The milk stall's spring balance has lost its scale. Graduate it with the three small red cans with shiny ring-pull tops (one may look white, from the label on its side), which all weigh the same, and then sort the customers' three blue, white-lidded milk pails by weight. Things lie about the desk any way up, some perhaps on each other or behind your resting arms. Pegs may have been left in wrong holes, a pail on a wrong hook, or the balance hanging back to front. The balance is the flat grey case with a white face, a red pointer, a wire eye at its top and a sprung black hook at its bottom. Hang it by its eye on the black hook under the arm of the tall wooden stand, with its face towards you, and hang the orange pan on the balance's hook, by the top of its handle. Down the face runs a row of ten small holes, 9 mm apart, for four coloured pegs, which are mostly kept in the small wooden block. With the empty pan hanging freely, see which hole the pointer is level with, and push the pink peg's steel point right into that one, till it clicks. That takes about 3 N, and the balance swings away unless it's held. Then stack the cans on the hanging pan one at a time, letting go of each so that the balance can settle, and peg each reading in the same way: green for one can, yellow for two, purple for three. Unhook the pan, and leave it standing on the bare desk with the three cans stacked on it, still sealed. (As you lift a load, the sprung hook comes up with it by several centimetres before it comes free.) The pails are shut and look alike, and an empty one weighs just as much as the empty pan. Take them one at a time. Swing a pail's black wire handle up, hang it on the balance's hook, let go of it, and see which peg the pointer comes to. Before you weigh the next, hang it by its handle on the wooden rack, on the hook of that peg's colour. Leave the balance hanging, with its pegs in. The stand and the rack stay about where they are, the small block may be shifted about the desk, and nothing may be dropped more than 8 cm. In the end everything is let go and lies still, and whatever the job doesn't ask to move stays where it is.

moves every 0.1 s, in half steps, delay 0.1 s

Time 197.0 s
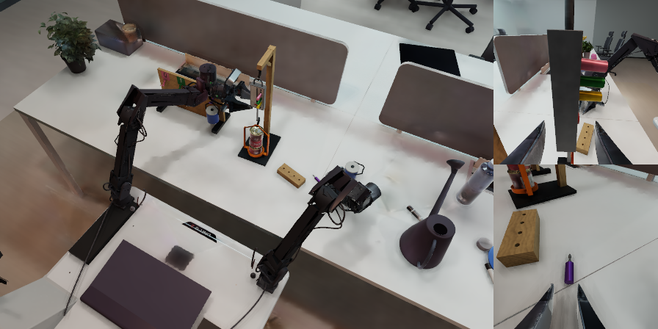C553 R574797452448541575583502556023 L509730493591501459459496409046

R491512518
R491512518
R493514514
R495514512
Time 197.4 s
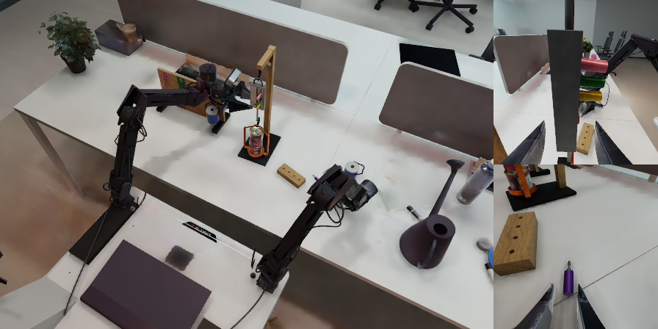C553 R572798455448540575583502556023 L509730493591501459459496409046

R495516512
R495518512
R498516508
R500516502
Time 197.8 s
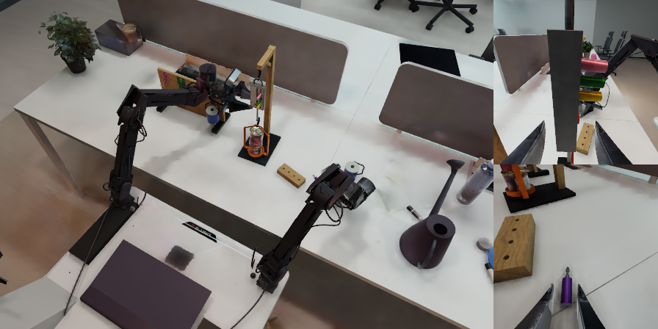C553 R571799457448540576583502556023 L509730493591501459459496409046

R502514500
R502514498
R502514498
R502514498
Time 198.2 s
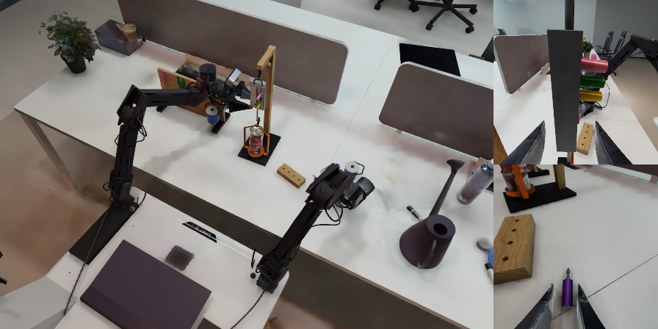C553 R570799457448540575583502556023 L509730493591501459459496409046

R502510500
R502506500
R502504500
R502504500
R502504500
R500504500
R500504498
R500504498
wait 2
R500504498
hold
R500504500498500498477
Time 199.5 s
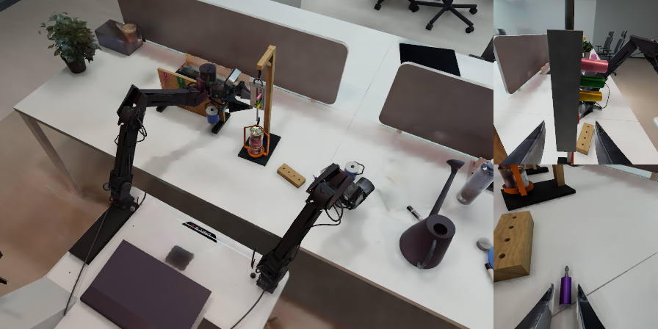C553 R571800458448541575583502556023 L509730493591501459459496409046

R500504500498500498477
R498502498498500502490
R498502498498500502490
R498502498498500502490
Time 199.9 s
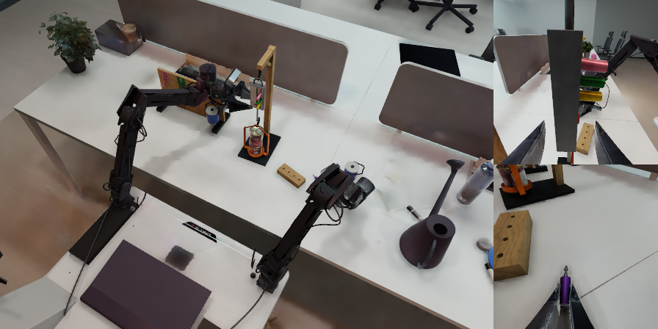C553 R571800458449541575583501556010 L509730493591501459459496409046

hold
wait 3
R498472500
R498442500
R472414507502512498490
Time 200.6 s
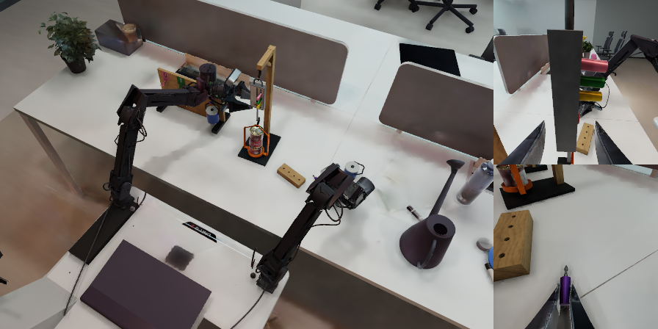C553 R570799456449545573584506555010 L509730493591501459459496409046

R445390520510522498490
R431382533514530499490
R430386535514534499490
R429390531514536501490
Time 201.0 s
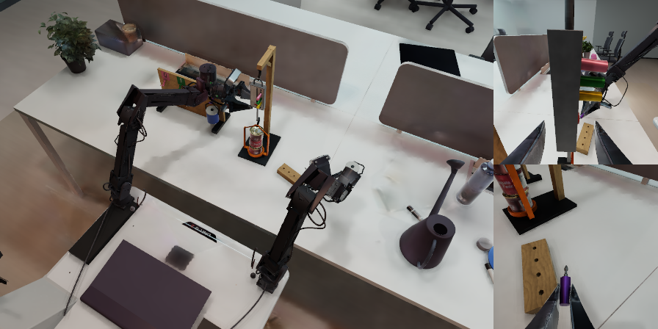C553 R559785458462547579591504541010 L509730493591501459459496409046

R429390529514536501490
R427390527514536501490
R425392527512536501490
R423394525512536503490
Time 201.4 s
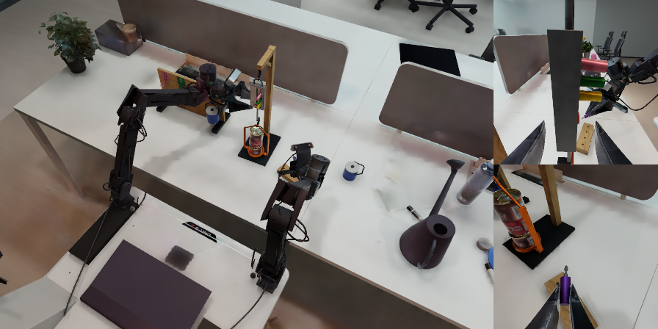C553 R544770461484547587598500518010 L509730493591501459459496409046

R423398521510536502490
R423400521510536504490
R423394521512536505490
R423394519512538505490
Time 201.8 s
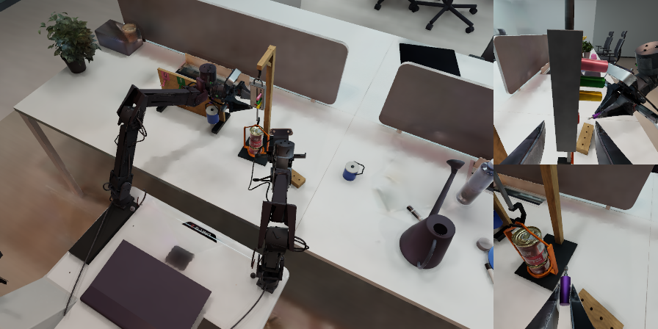C553 R529755465506547588600497495010 L509730493591501459459496409046

R423396519510538504490
R425398519510538504490
R423404517510538504490
R453432518510526506490
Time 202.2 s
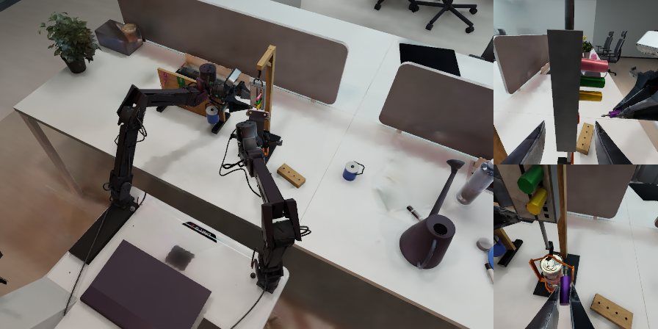C553 R513739469528545585596494471010 L509730493591501459459496409046

R483458519508514508490
R499472520508506508490
R493470520510502508490
R491468522510500508490
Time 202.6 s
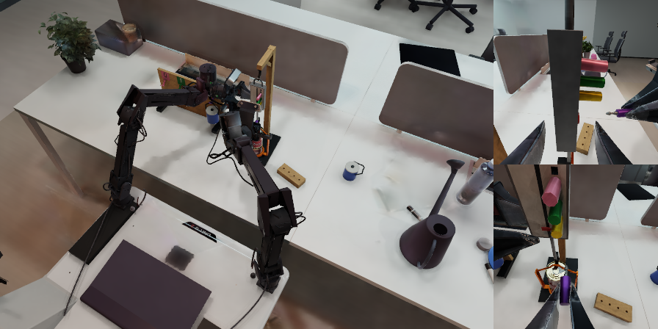C553 R509734472537545581592493461010 L509730493591501459459496409046

R491468522510500506490
R491468522510500506490
R493470518510500508490
R493472512512500509490
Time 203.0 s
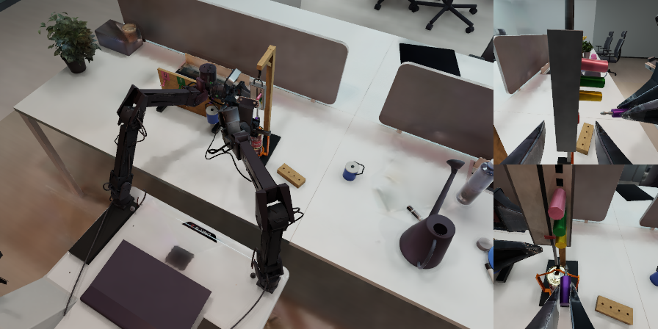C553 R509733474539545580591493460010 L509730493591501459459496409046

R494474508512498509490
R494474508512498509490
R492476510512496509490
R492476508512496509490
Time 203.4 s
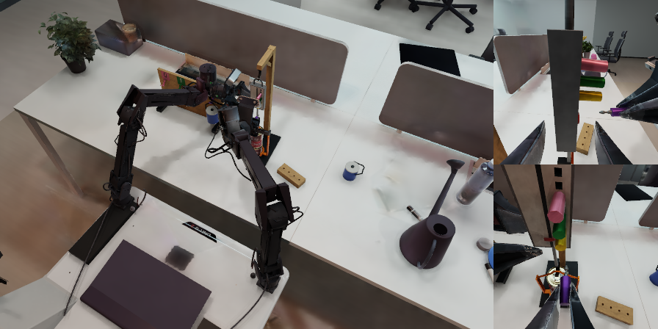C553 R509733474539545580591493459010 L509730493591501459459496409046

R492480508508496506490
R496486504506498504490
R496490502
R498494502
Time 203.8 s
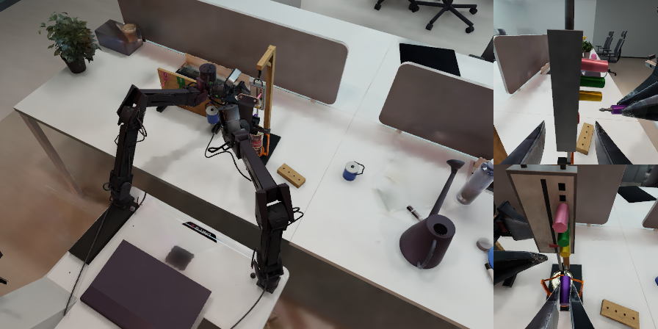C553 R508731475537543582592497460010 L509730493591501459459496409046

hold
hold
hold
hold
R502498506 L498500502500500500460
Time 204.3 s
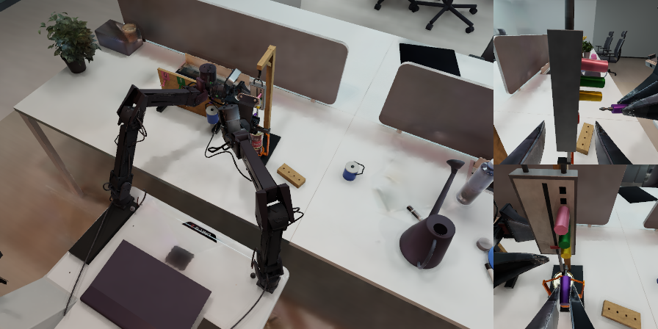C553 R508730475537542583592498460010 L509730493591501459459496409046

R503498512 L496500504500500500460
R505500514 L494500506500500500469
R505508516 L494500502500500500483
R505506516 L496500500500502500483
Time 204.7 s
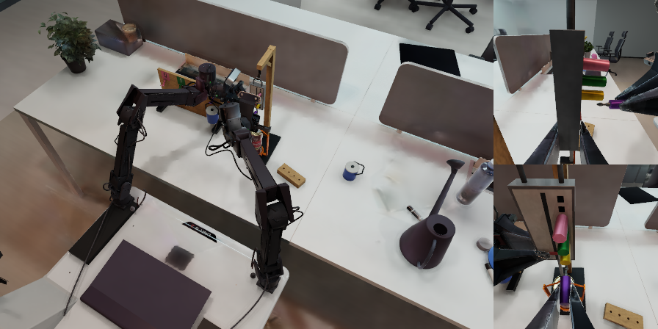C553 R509729477536542583592499460010 L509730493591501459459497409018

R503504514 L498500498500502500483
R502504508
R500506504
R498506504
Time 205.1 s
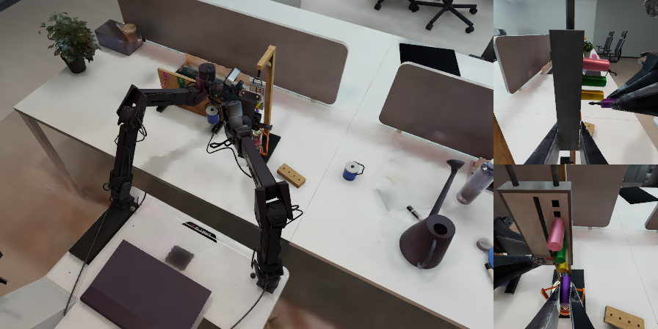C553 R510729479537542583592500460010 L509730493591501459459497409018

R498506504
R498506502
hold
hold
hold
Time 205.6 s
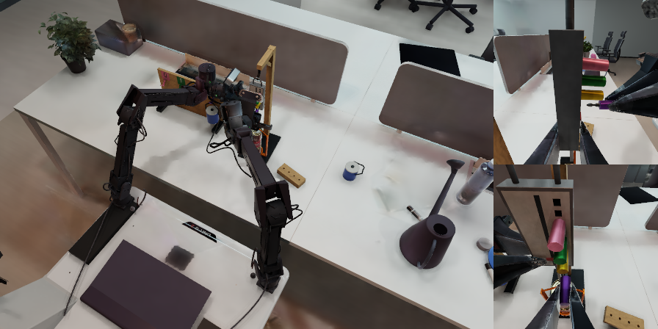C553 R510730479537542583592499460010 L509730493591501459459497409018

R494504498
R490504494
R492504492
R502502498
R510500506
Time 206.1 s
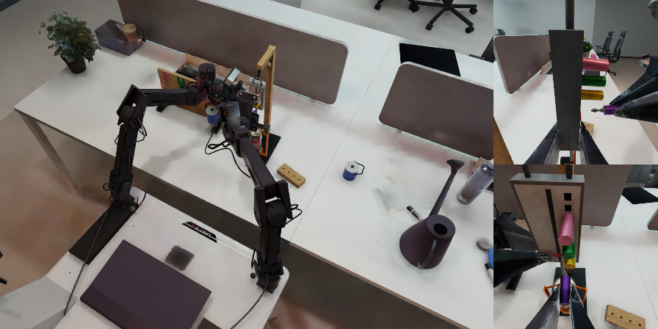C553 R508730479536542583592498461010 L509730493591501459459497409018

R510498508
R506500506
hold
hold
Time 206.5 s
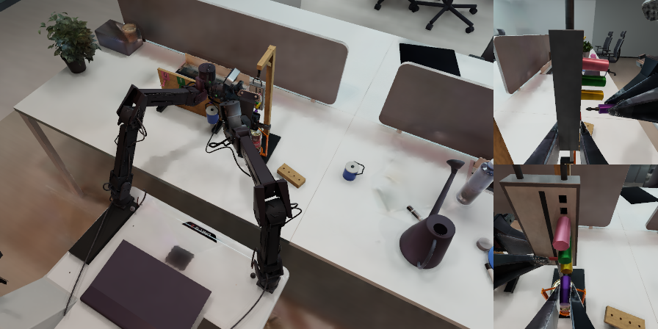C553 R509730480537542583592498460010 L509730493591501459459497409018

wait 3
R504500504
R506500508
R505500512
R505500512
R506500510
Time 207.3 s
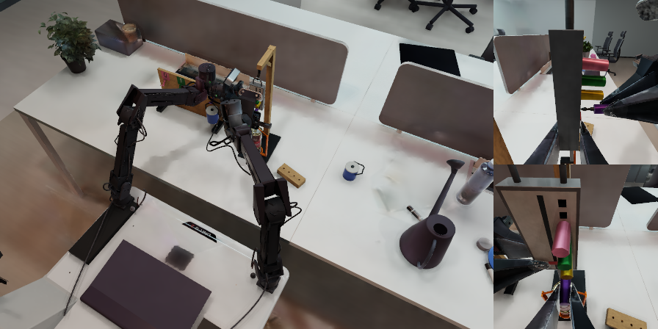C553 R509730481537542583592499460010 L509730493591501459459497409018

R506498510
R502498508
R502500504
L498500496
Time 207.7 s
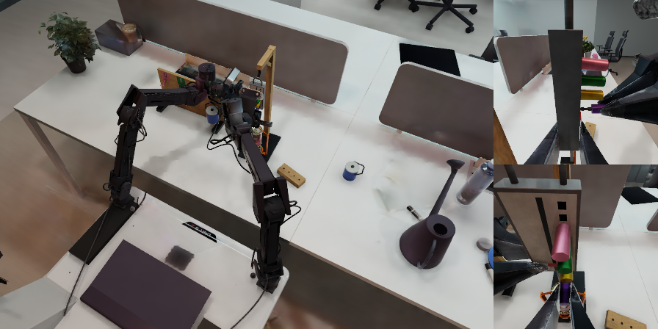C553 R510730482537543583592498460010 L509730494592501460460498408018

R500498504 L498500496
L498500496
L498500496
L498500496
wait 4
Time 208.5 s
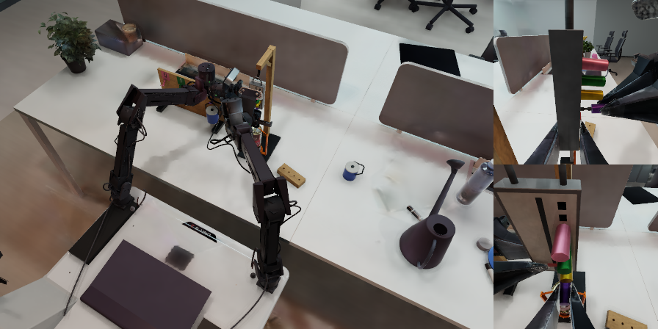C553 R510730483536543583592498461010 L508730494591501459459498409018

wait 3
R502498500
R502496500
R502496500
R502494500
R502494500
R502494500
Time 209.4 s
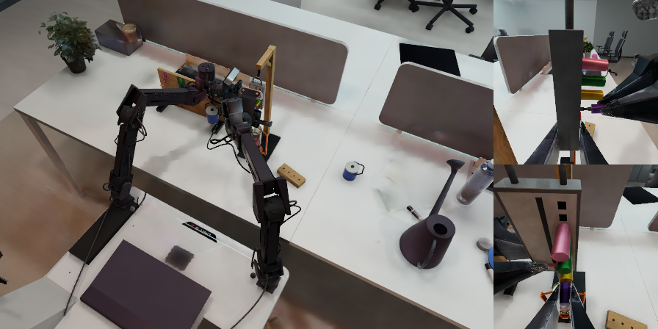C553 R510730483536543583592498461010 L508730494591501459460497409018

R502494500
R502494500
R502494500
R502494500
R502494500
R502494500
R502494500
R502496500
R502496502
R502496502
R502496500
R502496500
R500496502
R500496502
R502494500
R500494498
R500494498
R500492498
R500494498
R500494498
R502492500
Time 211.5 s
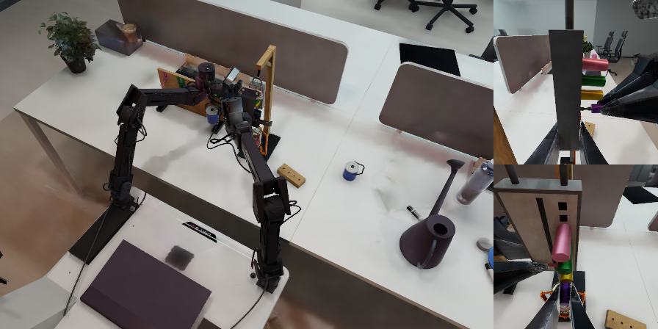C553 R509730483536543583592498461010 L508730494591501459459497409018

R502494502
R502494502
L504500506504494498490
L504500510504494498490
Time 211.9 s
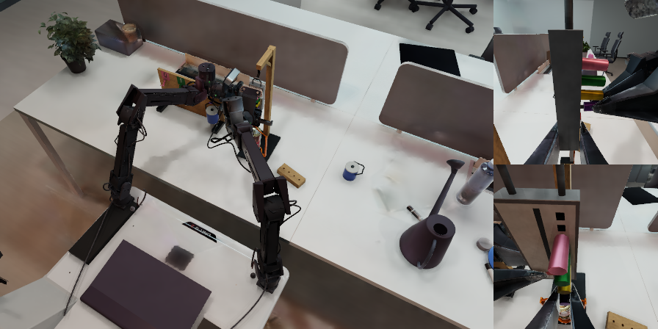C553 R510729483536543583592498461010 L508730493590501457457495410018

L504500510504494498490
L504500510504494498490
L504500508502494498490
L504500508
